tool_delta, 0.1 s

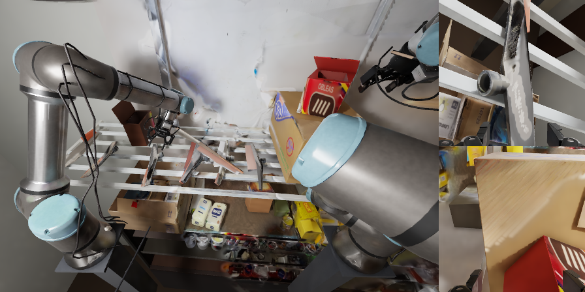R 538 265 610, 3 88 48, -100 2 3, 88. L -351 639 752, -43 81 -39, -85 -51 -11, 66. Camera 679, -1 65 76, 100 1 0

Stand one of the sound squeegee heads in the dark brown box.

L500499505501499500501
